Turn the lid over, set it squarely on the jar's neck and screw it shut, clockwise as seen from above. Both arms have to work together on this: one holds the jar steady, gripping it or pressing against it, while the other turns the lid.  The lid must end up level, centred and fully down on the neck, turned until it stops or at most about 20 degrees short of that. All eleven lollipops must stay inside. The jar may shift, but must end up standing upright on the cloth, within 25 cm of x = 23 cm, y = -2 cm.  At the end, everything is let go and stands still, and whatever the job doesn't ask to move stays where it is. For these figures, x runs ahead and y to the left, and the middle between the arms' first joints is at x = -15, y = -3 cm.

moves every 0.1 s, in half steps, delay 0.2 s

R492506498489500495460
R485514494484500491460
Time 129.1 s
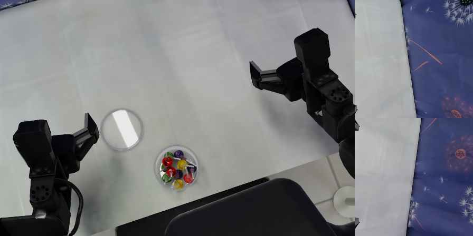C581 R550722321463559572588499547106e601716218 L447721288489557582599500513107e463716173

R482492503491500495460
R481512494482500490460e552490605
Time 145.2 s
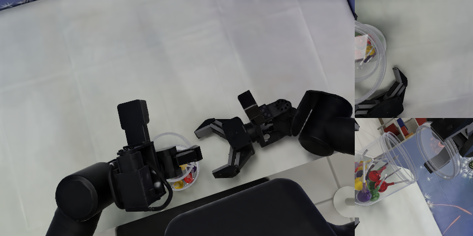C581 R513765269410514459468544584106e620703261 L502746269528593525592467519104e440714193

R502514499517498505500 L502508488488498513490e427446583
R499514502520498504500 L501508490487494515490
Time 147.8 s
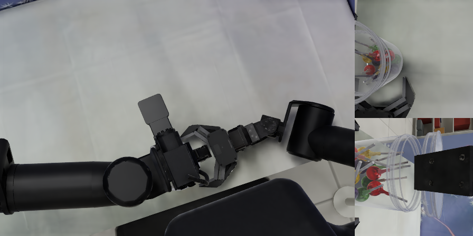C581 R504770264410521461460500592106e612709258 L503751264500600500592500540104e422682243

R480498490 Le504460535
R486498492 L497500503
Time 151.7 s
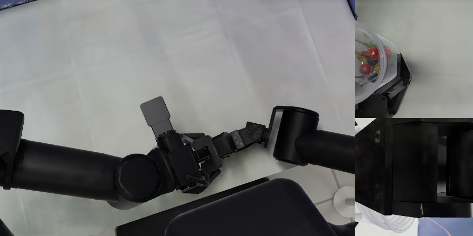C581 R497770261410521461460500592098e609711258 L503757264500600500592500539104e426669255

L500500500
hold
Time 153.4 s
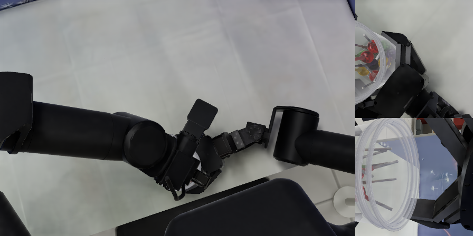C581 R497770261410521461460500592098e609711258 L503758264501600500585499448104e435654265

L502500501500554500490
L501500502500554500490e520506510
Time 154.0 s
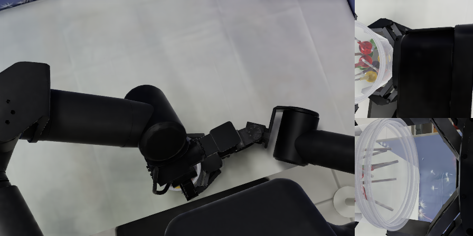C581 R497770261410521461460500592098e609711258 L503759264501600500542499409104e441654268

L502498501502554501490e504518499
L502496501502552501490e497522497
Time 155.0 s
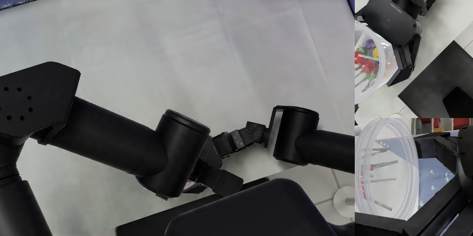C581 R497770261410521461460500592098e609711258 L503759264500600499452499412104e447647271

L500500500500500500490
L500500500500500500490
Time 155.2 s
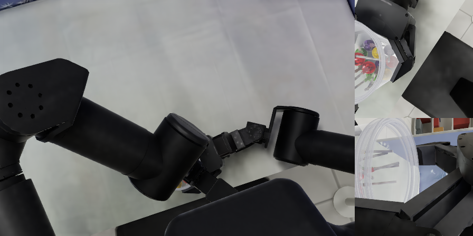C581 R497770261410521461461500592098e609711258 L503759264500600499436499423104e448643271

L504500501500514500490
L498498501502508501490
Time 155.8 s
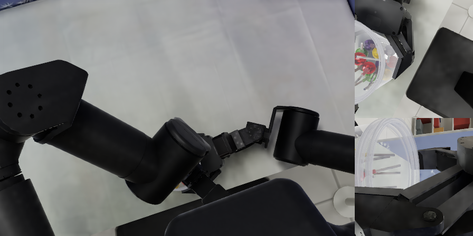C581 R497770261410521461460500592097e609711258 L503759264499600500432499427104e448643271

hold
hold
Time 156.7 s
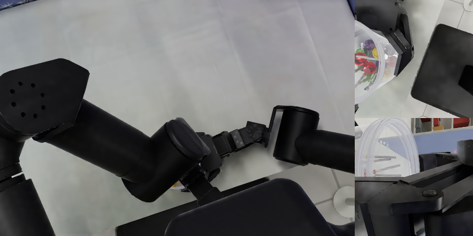C581 R496770261410521462461500592097e609711258 L503759264499600500425499434104e449641271

hold
hold
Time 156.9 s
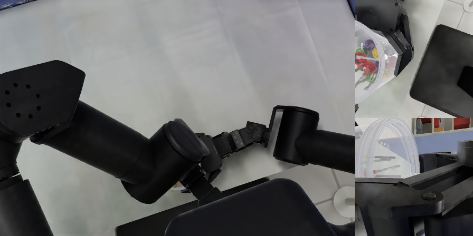C581 R497770261410521461460500592097e609711258 L503759264499600500424499434104e448642271

Le508492502
R501500498500500500514 L499498502502500501514
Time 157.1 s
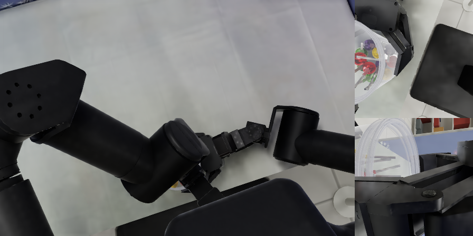C581 R497770261410521461460500592097e609711258 L503759264499600500424499435104e448642271

R501500498500500500509
R526500510498500499508 L499476502e466510488
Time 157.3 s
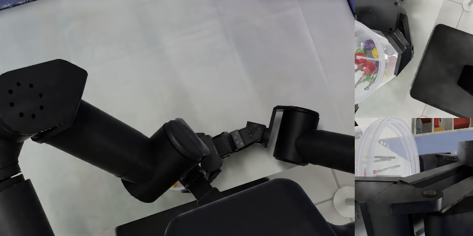C581 R497770261410521461460500592098e609711258 L503759264499600500424499435104e449641271

R551498526 L501456498e455502482
R566498537 L504446493
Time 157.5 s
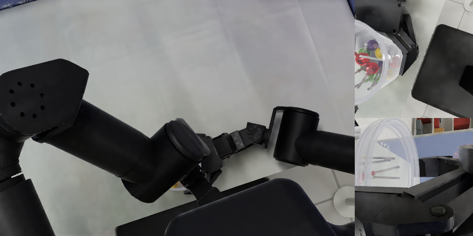C581 R497770260410521461460500592104e609710258 L503758265498600501424499435105e448641271

R561492535 L506446495
R546490526 L502456501
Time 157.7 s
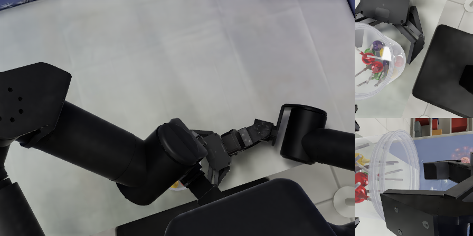C581 R503769262411520460459500591105e612709258 L503753265498600500424499435106e443641269

R535470521 L501462498e473494486
R534452520 L501460498e469498485
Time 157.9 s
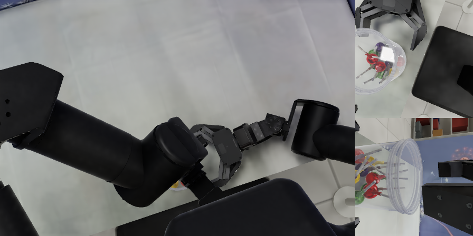C581 R508769265411521460460501592105e615707259 L503748265499600501424499435106e441638268

R524458518 L504468495
R511472512 L503476497
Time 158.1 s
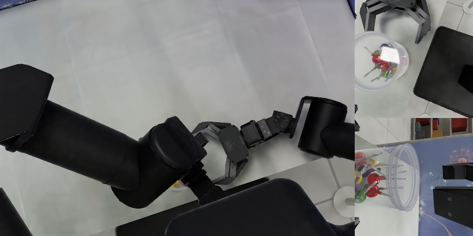C581 R511765266411521460460501591105e619704259 L503744265498600501424499435106e439637267

R504486507 L501488496
R503494509 L501496496
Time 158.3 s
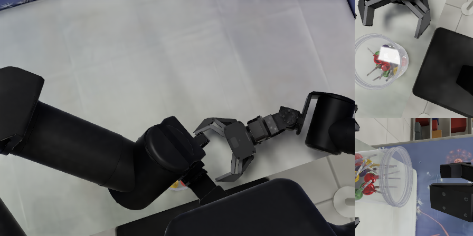C581 R513761267411521460460501591105e622702260 L503741265499600501424499435106e437637266

R502500509 L499500496
R502500509 L499500496
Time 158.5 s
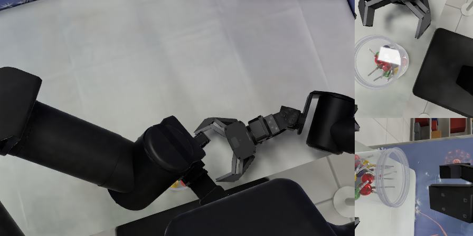C581 R513760267411521460459501591105e623701260 L503740265499600501424500435106e437636266

R502500509 L499500496
R502500509
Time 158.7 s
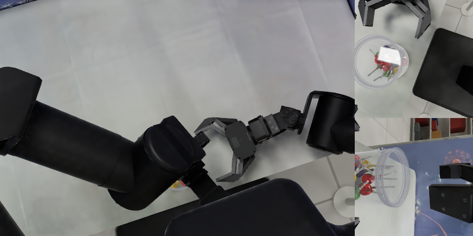C581 R514760267411521460459501591105e623701260 L503740265499600501424500435106e437636266

R502500507
R501500504
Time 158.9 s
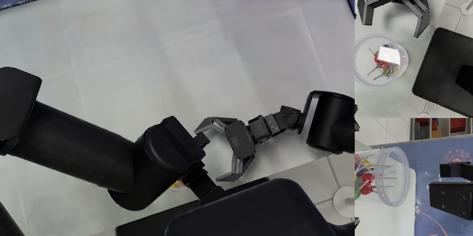C581 R514760267410521461460501592105e623701260 L503740265499600501424499435106e437636266

hold
hold
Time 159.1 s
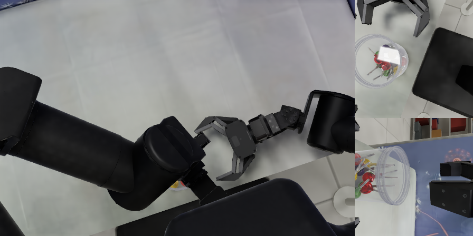C581 R514760268410521461460500592105e623701260 L503740265499600500424499435106e437636266

hold
hold
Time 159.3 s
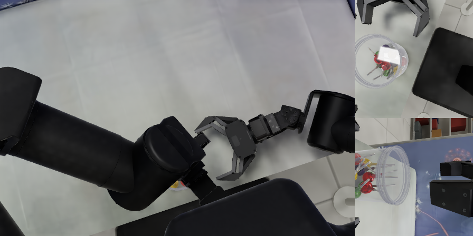C581 R514760268410521461460500592105e623701260 L503740265499600500424499435106e437636266

hold
hold
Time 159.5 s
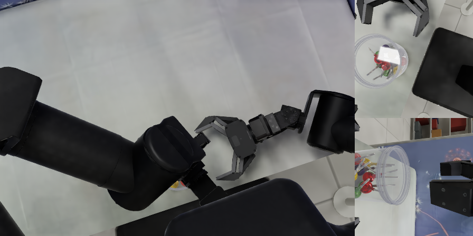C581 R514760268410521461460500592105e623701260 L503740265499600500424499435106e437636266

hold
hold
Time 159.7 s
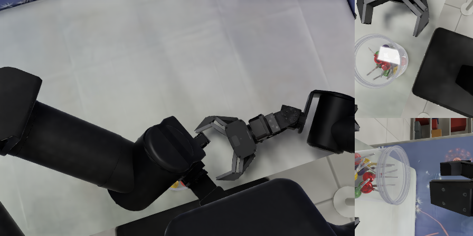C581 R514760268410521461460500592105e623701260 L503740265499600500424499435106e437636266

hold
hold
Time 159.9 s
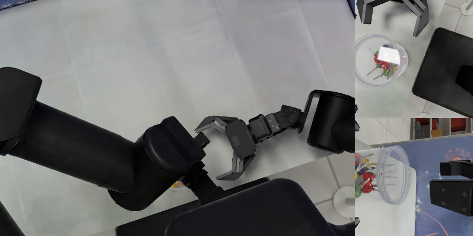C581 R514760268410521461460500592105e623701260 L503740265499600500424499435106e437636266

hold
hold
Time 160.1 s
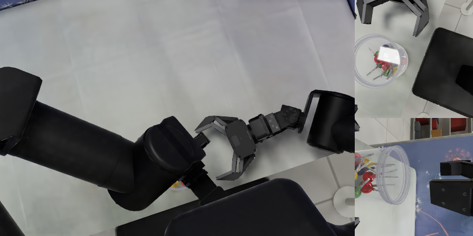C581 R514760268410521461460500592105e623701260 L503740265499600500424499435106e437636266

done
